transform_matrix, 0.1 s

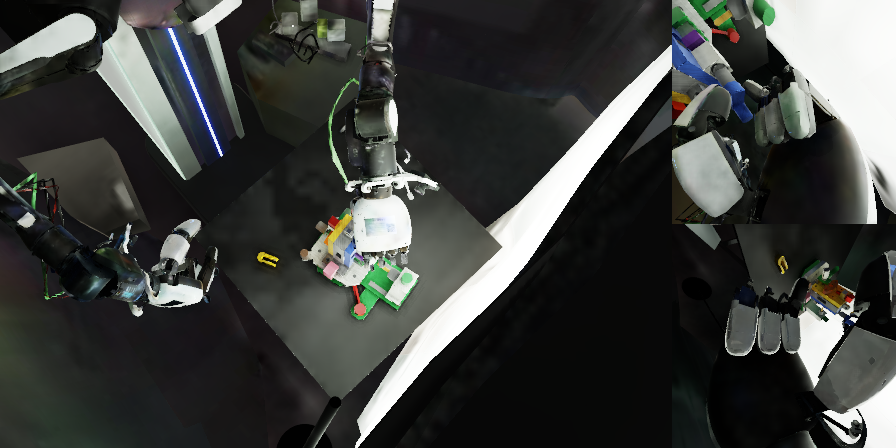R 326 -259 177, 1 99 -14, -55 12 83, 55, tips 35 114 71, 39 35 78, 22 74 5, 36 74 -9, 47 74 -25. L 546 -43 207, -23 -46 -86, 89 -46 0, 16, tips 43 -92 74, 42 -47 76, 28 -73 16, 41 -70 3, 56 -67 -11. Camera 691 -271 1244, -19 19 -96, 70 71 0
right matrix: -0.836 -0.548 0.012 0.326 -0.065 0.121 0.990 -0.259 -0.544 0.828 -0.137 0.177; gripper: 0.055; thumb: 0.035 0.114 0.071; index: 0.039 0.035 0.078; middle: 0.022 0.074 0.005; ring: 0.036 0.074 -0.009; little: 0.047 0.074 -0.025
left matrix: 0.393 0.889 -0.233 0.546 0.762 -0.457 -0.459 -0.043 -0.515 0.003 -0.857 0.207; gripper: 0.016; thumb: 0.043 -0.092 0.074; index: 0.042 -0.047 0.076; middle: 0.028 -0.073 0.016; ring: 0.041 -0.070 0.003; little: 0.056 -0.067 -0.011

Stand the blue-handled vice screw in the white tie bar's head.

right gripper: 0.060
left matrix: 0.392 0.889 -0.237 0.546 0.764 -0.458 -0.454 -0.043 -0.512 -0.003 -0.859 0.198; gripper: 0.000; thumb: 0.043 -0.093 0.074
